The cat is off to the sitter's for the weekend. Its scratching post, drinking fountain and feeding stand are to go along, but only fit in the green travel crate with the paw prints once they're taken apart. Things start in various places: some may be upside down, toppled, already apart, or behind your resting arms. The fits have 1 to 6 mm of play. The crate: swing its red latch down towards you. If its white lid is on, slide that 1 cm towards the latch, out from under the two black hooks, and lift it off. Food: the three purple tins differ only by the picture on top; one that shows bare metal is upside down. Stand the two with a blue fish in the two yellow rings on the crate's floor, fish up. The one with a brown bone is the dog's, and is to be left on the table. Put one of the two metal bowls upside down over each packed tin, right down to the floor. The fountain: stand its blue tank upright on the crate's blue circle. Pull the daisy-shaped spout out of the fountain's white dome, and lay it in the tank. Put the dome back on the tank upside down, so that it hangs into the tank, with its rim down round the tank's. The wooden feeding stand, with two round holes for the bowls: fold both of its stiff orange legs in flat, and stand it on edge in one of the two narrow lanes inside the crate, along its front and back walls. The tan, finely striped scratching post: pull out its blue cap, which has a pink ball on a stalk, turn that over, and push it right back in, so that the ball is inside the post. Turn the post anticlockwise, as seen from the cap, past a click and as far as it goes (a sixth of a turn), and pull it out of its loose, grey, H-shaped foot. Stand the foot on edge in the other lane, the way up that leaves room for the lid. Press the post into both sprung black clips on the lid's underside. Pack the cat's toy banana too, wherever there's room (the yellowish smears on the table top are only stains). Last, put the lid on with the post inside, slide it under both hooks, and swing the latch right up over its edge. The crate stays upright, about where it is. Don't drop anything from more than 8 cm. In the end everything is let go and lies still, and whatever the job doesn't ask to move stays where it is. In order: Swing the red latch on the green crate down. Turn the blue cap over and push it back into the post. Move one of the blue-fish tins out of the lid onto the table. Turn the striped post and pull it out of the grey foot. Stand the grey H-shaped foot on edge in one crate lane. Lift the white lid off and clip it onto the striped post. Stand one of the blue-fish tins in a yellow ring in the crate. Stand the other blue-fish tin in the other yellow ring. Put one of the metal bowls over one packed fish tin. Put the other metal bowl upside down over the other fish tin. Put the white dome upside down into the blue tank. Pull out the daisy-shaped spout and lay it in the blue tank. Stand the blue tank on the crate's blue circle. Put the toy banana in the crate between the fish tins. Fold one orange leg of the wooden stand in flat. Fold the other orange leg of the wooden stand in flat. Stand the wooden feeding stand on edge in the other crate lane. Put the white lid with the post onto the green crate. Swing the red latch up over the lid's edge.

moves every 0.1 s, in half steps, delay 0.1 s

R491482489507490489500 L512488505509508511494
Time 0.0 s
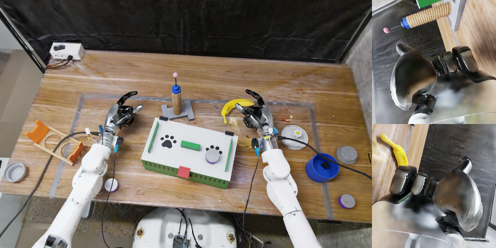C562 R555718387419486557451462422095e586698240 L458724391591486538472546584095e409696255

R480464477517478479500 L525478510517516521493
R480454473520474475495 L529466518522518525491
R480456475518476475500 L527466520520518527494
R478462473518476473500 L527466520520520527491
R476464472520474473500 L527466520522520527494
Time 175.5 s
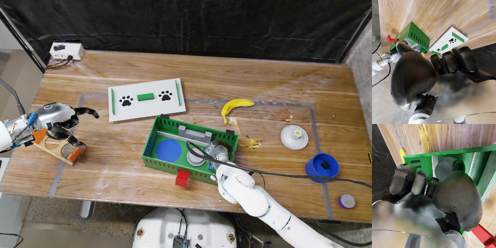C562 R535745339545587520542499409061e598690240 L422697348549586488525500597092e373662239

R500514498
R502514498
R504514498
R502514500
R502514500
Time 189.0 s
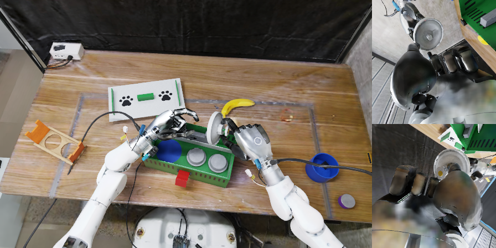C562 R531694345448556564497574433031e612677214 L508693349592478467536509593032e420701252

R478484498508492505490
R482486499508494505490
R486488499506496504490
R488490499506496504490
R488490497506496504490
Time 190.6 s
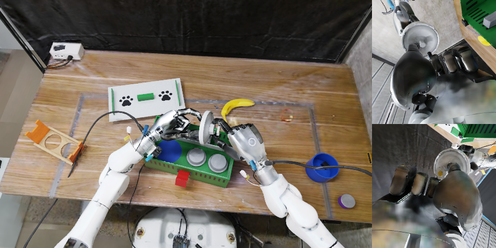C562 R525690344440548564498579439031e610680217 L512692348592479468535510593032e420701251

L517498491
L517498491
L517498491
L518498493
L518498493
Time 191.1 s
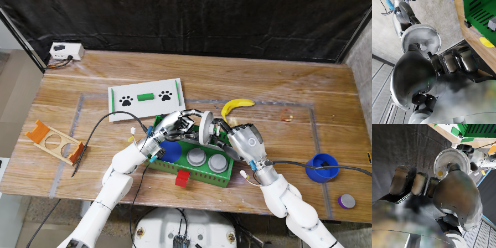C562 R525690344440548564498579439031e610680217 L516691347592479468535510593032e421702251

L512498493500500498470
L506500496500500498470
L504502496500500500491
L504502496500500500491
L504502496500500500491
L504502496
L504502498
L502500498
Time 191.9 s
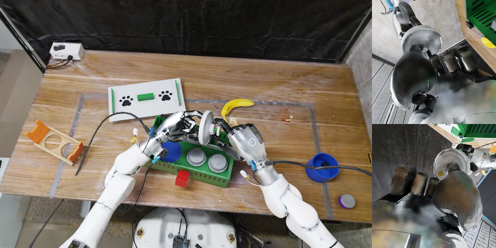C562 R525690344440548564498579439031e610680217 L517691347592478469534510594013e422702250

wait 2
R500500500500500500528
R500500500500500500528
R500500500500500500522
R500502500500500500505
L498498502
hold
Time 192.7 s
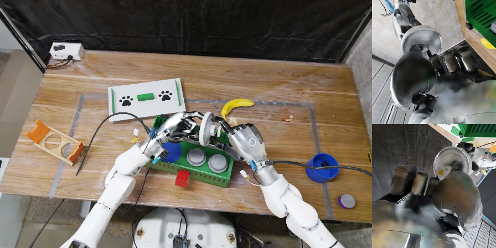C562 R525690344440548565498579439052e611679217 L517692346592479468535510593013e422702250

hold
R506500498
R512498495
R516498495
R516496495
R516496493
R514498495
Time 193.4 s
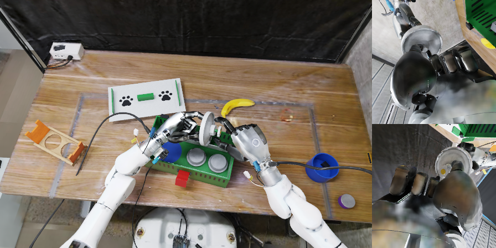C562 R528689343440547565497579439052e612678216 L517691346592479468535510593013e422702250

R508500497500502500460
R504502498500502500460
R502500498500500500471
R500500500500500500477
R500500500500500500477
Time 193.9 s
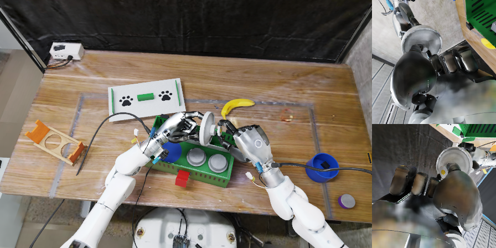C562 R528689342440547565497579439027e613676214 L517691346592479468535510593013e421702250

R500500500500500500477
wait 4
R520496493 L470502502505500514491
R539492487 L440504502510500527491
R538492493 L442502506508498524491
R545498487 L448500502508500522491
R559496478496500498490 L446504496510500525491
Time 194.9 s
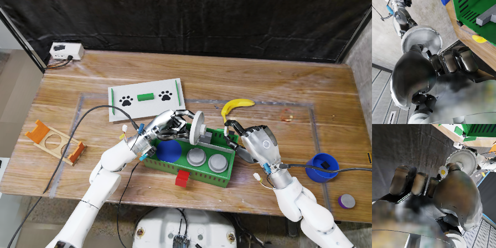C562 R535686340440546565497580440027e615671212 L508692346594494467534510594013e411699249

R559500484496502496490 L444504502510498523491
R557518486489504491490 L450502501509500521491
R561532488483506489490 L450504499508502524491
R570536491479508487490e503476462 L444502502510500525491
R569538489479508487490e499486460 L444502502510500525491
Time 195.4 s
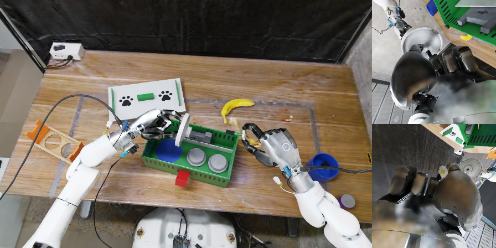C562 R550690337445557561501573432027e619662206 L495692347593516468531509595013e400693249

R576532491481510489490 L444502500510500525491
R576532493481510489490 L444504502510500525491
R574534493479508489490 L444502502510500525491
R574532493479508487490 L444504500510500525491
R574532493481508487490 L444502500510500525491
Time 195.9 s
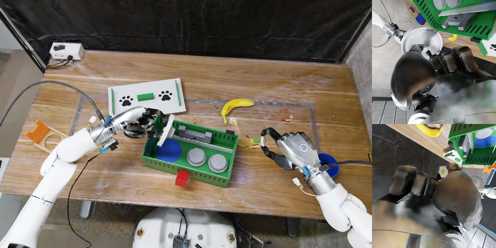C562 R567697335456572553503560420027e619657199 L482693347587538469530508595013e390684248

R572530493481508489490 L444502500508500526491
R574532493481510489490 L444502502508500526491
R574528493481510487490 L444504502510500525491
R572530493481508487490 L444504502510500523491
R570528493481508489490 L446502500510500523491
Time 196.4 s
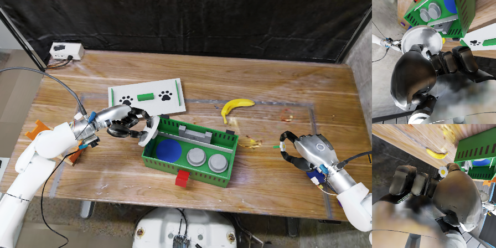C562 R584705334468584543502546411027e620654197 L469694347577557473528507596013e382676246

R570530495481508489490e502496504 L446502500510500525491
R570528495481508487490e502498506 L446502498510500525491
R572524497483508489490 L444502500510500525491
R570522497483508489490 L444502500508500526491e475456492
R570526497481508487490 L446502500508500526491e479458491
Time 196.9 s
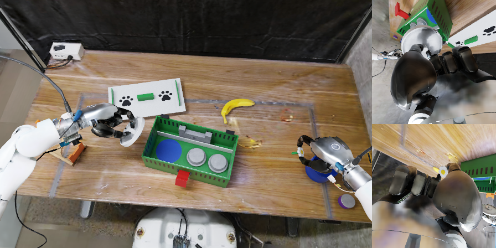C562 R601713332479593529500530405027e621652199 L455695348564574478526506596013e376667244

R568526497481506487490 L446504500510502525491
R570528497481506487490 L446504498510502523491
R570528495481508487490e504500524 L444502500508500524491
R568528495481508489490e502506524 L444502500508498526491
R566524499483508489490 L446502500510500525491e497498486
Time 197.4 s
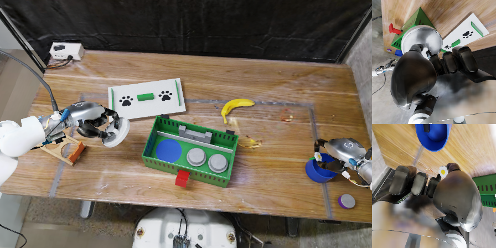C562 R618721329490599513497513401027e622649205 L442696348546587485526504597013e373660242

R566528501483508489490 L444502498510502525491e501506488
R558530500483506489490 L448498502509500521491
R550532497485504491490e502504530 L454498503507500520491
R532522498492502495490e499518518 L472500498505500514491
R514518505 L474500498505500512491e502510494
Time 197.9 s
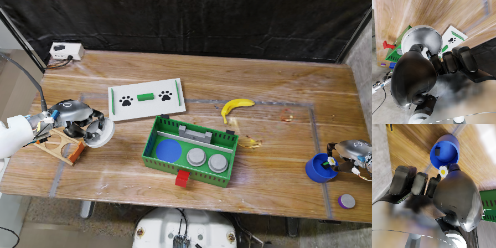C562 R632728328499600501493500400027e623648211 L430696348529595490526502597013e372659239

R507520508500502500490 L474500498505500512491e504514494
R504528500 L478500502505500510491
R502524500e494534502 L482496503505500508491
R502520500e492542499 L484500499503500508491
R499512508 L486500499503500508491
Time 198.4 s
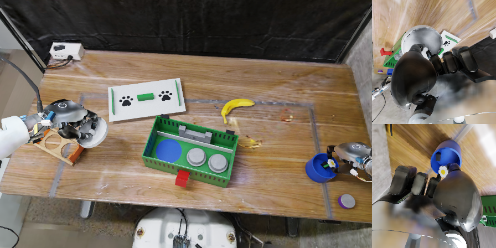C562 R633733328500600500492500400027e623652213 L425697348522597493525501597013e372660238

R501508508 L486500499502500506491
R502514502500500498490 L486500499502500506491
R502518498e492530501 L486502499502500506491
R502510500e492528501 L492502499e504510502
R496500506 Le504510504
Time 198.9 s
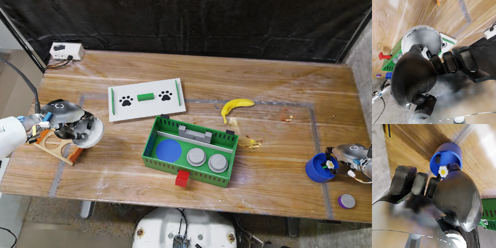C562 R633737328500600499492499400027e622657213 L422697348516599495525501597013e372660237

R500496506
hold
hold
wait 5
R498506498502502502490
R496512498504502504490
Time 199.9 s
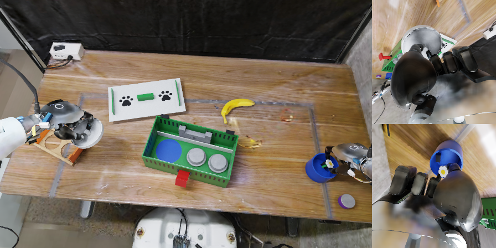C562 R633737329500600501492501400027e621659213 L422697348517599495525500597013e372661237

R496510498
R498510498
R498512500502500502490e492520499
R498516500e492522499
R498516502
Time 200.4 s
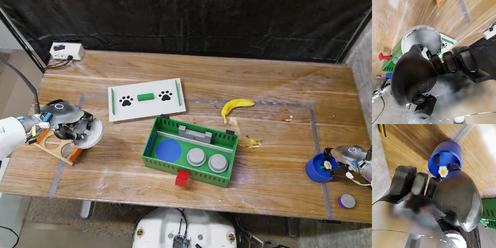C562 R632740329498600502491502400027e620661212 L422697348517599495525500597013e372661237

R500512502
R500514502
R500508502
hold
hold
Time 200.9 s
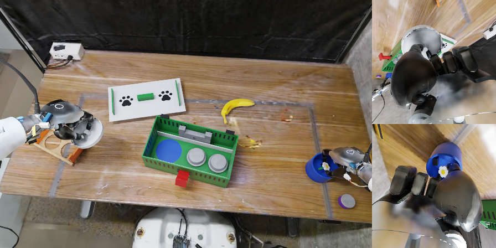C562 R633742329498600503491502400027e619663213 L422697348517599495525500597013e372661237

hold
hold
R498500500502500500516
R500500500500500500516
R500500500500500500514
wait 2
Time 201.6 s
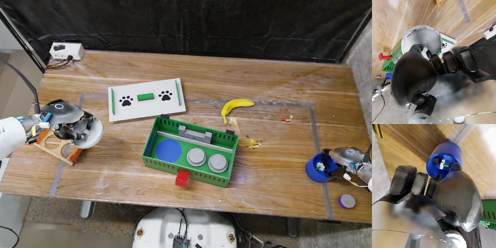C562 R632742329497600503491503400036e619663213 L422697348517599495525500597013e372661237

hold
hold
R500462500
R500424498
R499416492504498506500
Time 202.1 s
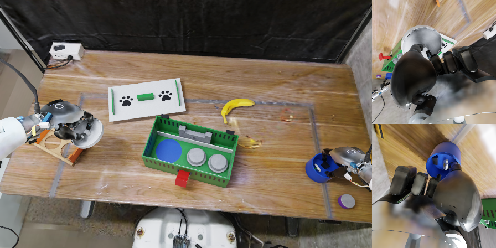C562 R632736329497600503491502400036e620662211 L422697348517599495525500597013e372661237

R499436482507498512500
R499474460510498523495
R501496450510498527495
R507508459508502522500
R505518480505502512500
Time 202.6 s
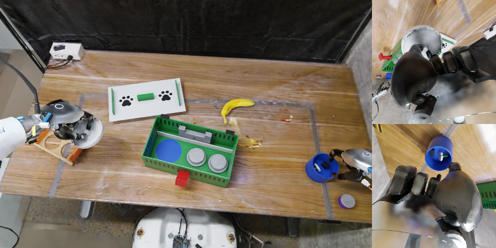C562 R631728321481598510493509401034e619662207 L422697348517599495525500597013e372661237

R501522492502500506500
R499526492500500504500
R500520494
R500518496500500504500
R500516496
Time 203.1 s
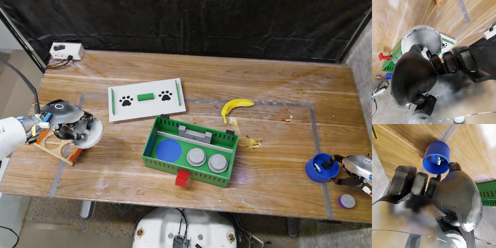C562 R631732319477597511493510401034e618664207 L422697348517599495525500597013e372661237

R502516498502500504500
R500514498
R500514498
R498506498
hold
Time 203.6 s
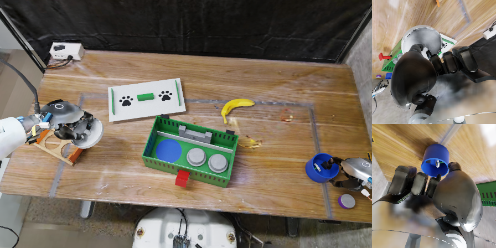C562 R631735319475596512493511401034e618665208 L422697348517599495525500597013e372661237

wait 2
R498520500500502502500
R498534500
R498540498498504500500
R498522500
R496516502
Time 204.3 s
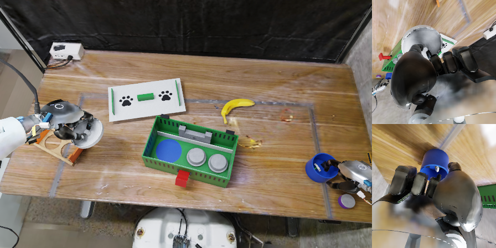C562 R631741318475596512491510401034e617667209 L422697348517599495525500597013e372661237

R496518502
R498520500
R498516500
R500514500
R500516500500502502500
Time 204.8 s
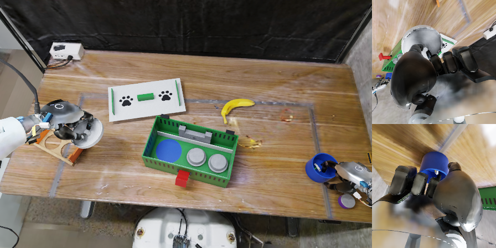C562 R630745319476596513491511401034e617669210 L422697348517599495525500597013e372661237

R500518500
R498512500
hold
R500500502500500500468
R500500502500500500468
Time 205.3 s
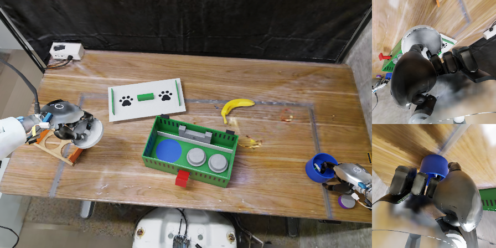C562 R630747319475596513490511401007e616670210 L422697348517599495525500597013e372661237

R500500500500500500495
hold
hold
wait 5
R494462500
R490424503500498500500
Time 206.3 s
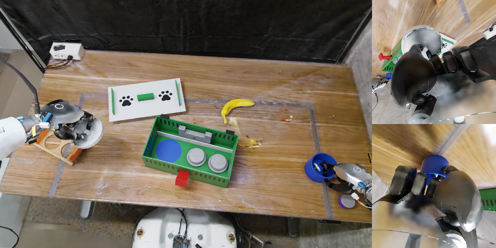C562 R630746318475596512490509401002e617668209 L422697348517599495525500597013e372661237

R470398508502490500500
R459396511502486498500
R447398510502484498500
R447398510502484498500
R443400512502484498500
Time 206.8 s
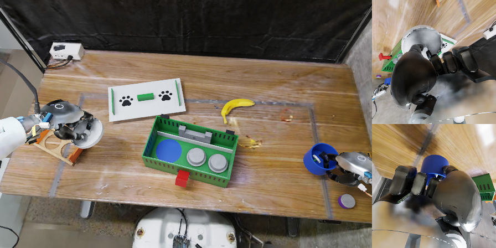C562 R619721320473596510500510401002e619661205 L422697348517599495525500597013e372661237

R441404514502484500500
R431420515502484500500
R423436517500484498500
R419460516500484498500
R423474517502486500500
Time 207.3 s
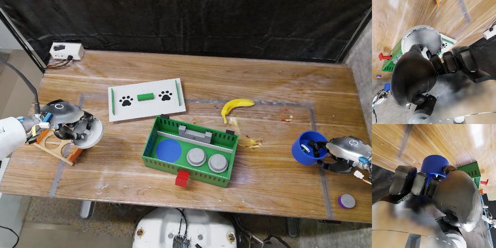C562 R602704324473596506513510401002e621656206 L422697348517599495525500597013e372661237

R431486515502488500500
R427492513502488500500
R425494515500490500500e499508518
R421496515500488500500e500510522
R449492512502492500500
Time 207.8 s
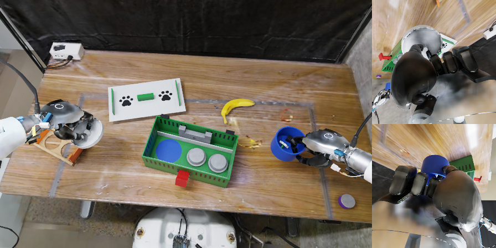C562 R585703327472596503521510403002e622655209 L422697348517599495525500597013e372661237

R451492513502492500500
R441494516502492500500
R423496515502488500500
R449494510502492500500e497514520
R451496509500492500500e496520522
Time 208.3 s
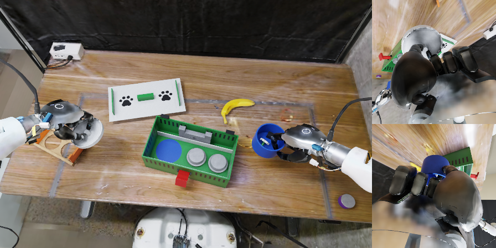C562 R572703329473596502528510405002e622654215 L422697348517599495525500597013e372661237

R437492516502492502500
R421488517504488502500
R451490511502492500500
R453494511500492498500e494526528
R441496516502492500500e489540537
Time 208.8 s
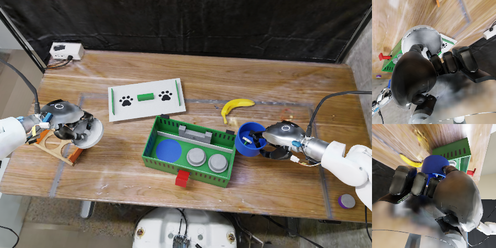C562 R560704332473596500533509406002e622656221 L422697348517599495525500597013e372661237

R417486520504488504500
R449484516504492502500
R451486515504492500500e488528533
R439490518502492500500e483540541
R417488518502490504500
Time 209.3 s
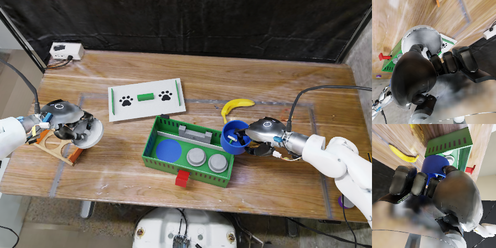C562 R545704334472596498540509409002e620662229 L422697348517599495525500597013e372661237

R447484514504492502500
R449486516504492502500
R437492516502492500500
R421492515502488502500
R447486512502492502500
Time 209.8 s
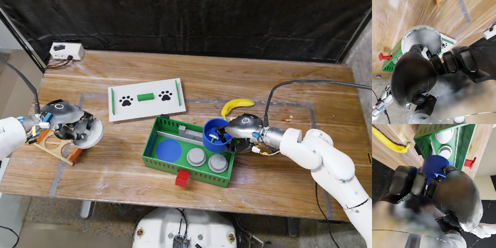C562 R530704337472596496547510412002e615669239 L422697348517599495525500597013e372661237

R449488516502492502500
R437496518502492500500
R421498515502490502500
R421502515502488502500
R425510517502488502500
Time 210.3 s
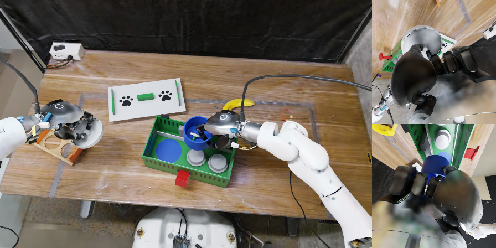C562 R515705340472596495553511416002e608675250 L422697348517599495525500597013e372661237

R425514517500488502500
R427520515500490502500
R431526515502490502500
R431530513502488502500
R455516509500492500500
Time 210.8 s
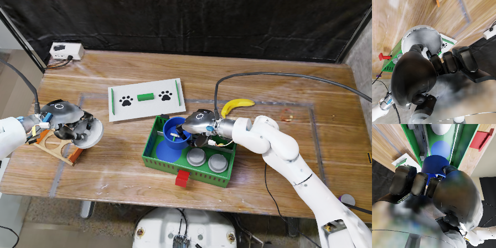C562 R499712344473596493560511421002e598680259 L422697348517599495525500597013e372661237

R464526508500496500500
R467544510502496502500
R468548504500494502500
R480554499
R492556503
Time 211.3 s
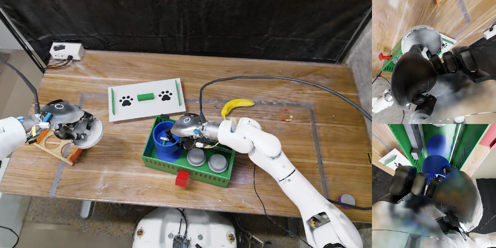C562 R492722345472596493563512423002e592683263 L422697348517599495525500597013e372661237

R498558500
R498536496
R498526498
R496524500
R498530498
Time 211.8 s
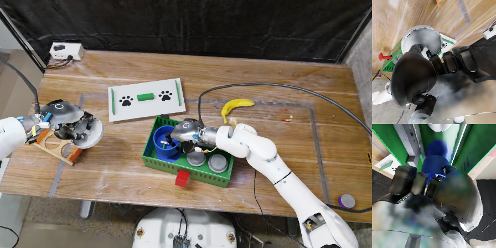C562 R492732346472596493563512423002e591685262 L422697348517599495525500597013e372661237

R498524496
R498518498
R496514500
R496514500
R496514500
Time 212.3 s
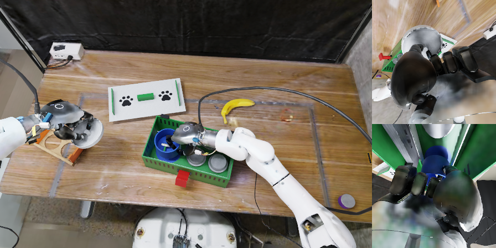C562 R492737345472596492563512423002e590685261 L422697348517599495525500597013e372661237

R498514500
R498508500
hold
R496498500
R496498500
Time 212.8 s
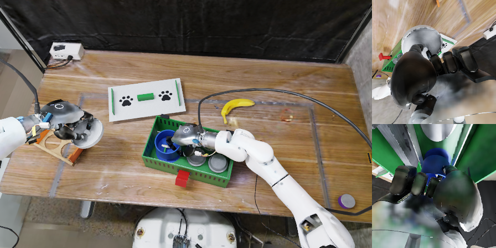C562 R492739345472596492563512423002e589686261 L422697348517599495525500597013e372661237

R496498500
hold
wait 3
R502504498
R502510496500496500500
R504512496
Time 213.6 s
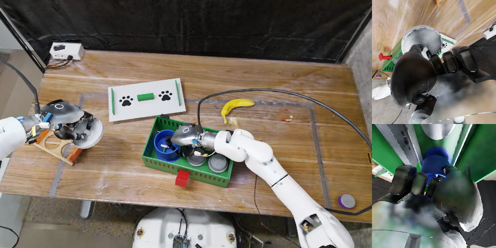C562 R491740345472596492564513424002e589686261 L422697348517599495525500597013e372661237

R504514500
R502512500
R500512500
R500514498
R500516498
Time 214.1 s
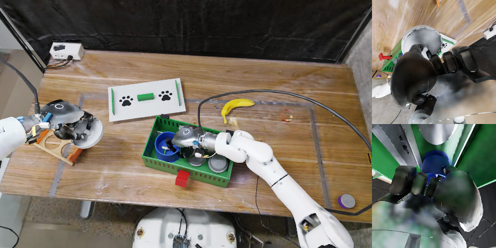C562 R492743345472596492564512424002e589686262 L422697348517599495525500597013e372661237

R500514498
R500514498
R500514498
R500514498
R500508498
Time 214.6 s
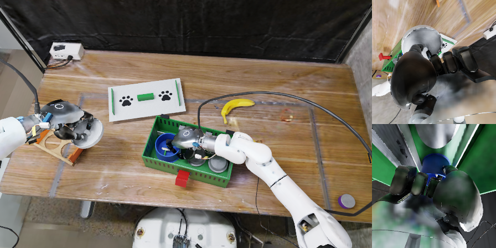C562 R492746345472596492564512424002e588686262 L422697348517599495525500597013e372661237

hold
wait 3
R500502498500498500517
R500502498500498500517
R502502500500500498511
hold
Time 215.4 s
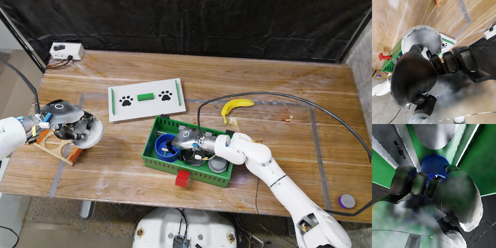C562 R492746344472596492565512425014e588687262 L422697348517599495525500597013e372661237

hold
hold
hold
R500474502 L528510504500512502491
R500446502 L557520506502522504491
R500428504 L567524505504526506491
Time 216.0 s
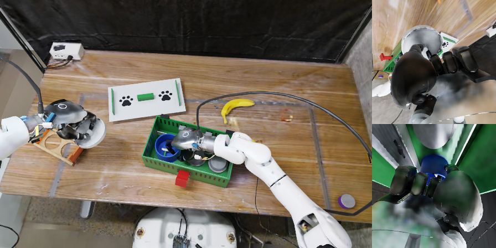C562 R491742344473596491565511425014e589686262 L427699348515599495532500595013e373661240

R511430513504504500500 L567526505504528506491
R517432517504506500500 L567526507504528506491e518518551
R519434519502508500500 L565524510504526506491e524530552
R530438526502512498511 L571518511504526502491
R538440533504514496511 L569516511504526502491
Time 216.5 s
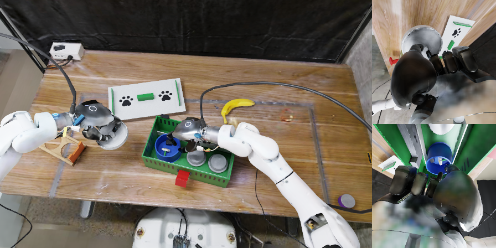C562 R495726347473596494561512422020e592683262 L443705349510599496554498584013e376662251

R543440537506516496506 L569520509504526504491
R526460524504510498500 L545510507504516502491
R530472526504510498507 L547510507504516500491
R543474535502512496507 L557518510504522504491
R553468544504516496500 L573524507504528504491
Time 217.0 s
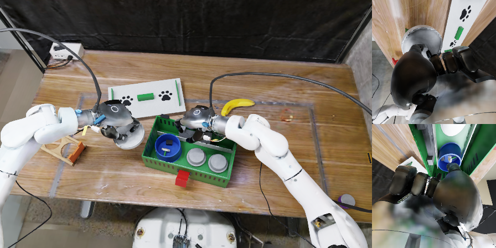C562 R504717355476597499553512416030e595681262 L457710351506600498568497573013e383667262

R556476550504516496507 L571520509504526502491
R560490550504516496507 L569518509504526502491
R562496552504516496500 L569518509504526502491
R543496535504512498500 L547510507502516502491
R541496535502512498508 L545512507502514502491
